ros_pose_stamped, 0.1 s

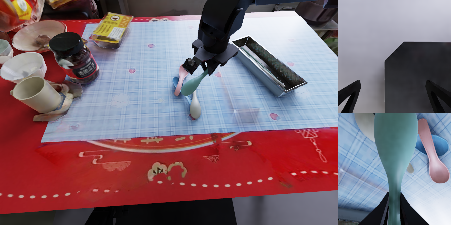R 560 -96 88, 6 -7 -100, 74 67 0, 14. L 219 274 -383, 35 0 -94, 0 -100 0, 99. Base. Camera 221 27 422, 50 0 -86, -1 -100 -1
right_pose: {position: {x: 0.5604, y: -0.0961, z: 0.0885}, orientation: {x: 0.404, y: 0.914, z: -0.019, w: 0.043}}
right_gripper: {position: 0.0143}
left_pose: {position: {x: 0.2194, y: 0.2736, z: -0.3832}, orientation: {x: -0.984, y: 0.000, z: -0.180, w: 0.000}}
left_gripper: {position: 0.0991}
base: {forward: 0.0000, left: 0.0000, turn_left: 0.000}

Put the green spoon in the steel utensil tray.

right_pose: {position: {x: 0.5615, y: -0.1027, z: 0.0911}, orientation: {x: 0.374, y: 0.926, z: -0.020, w: 0.044}}
right_gripper: {position: 0.0091}
left_pose: {position: {x: 0.2194, y: 0.2736, z: -0.3832}, orientation: {x: -0.984, y: 0.000, z: -0.181, w: 0.000}}
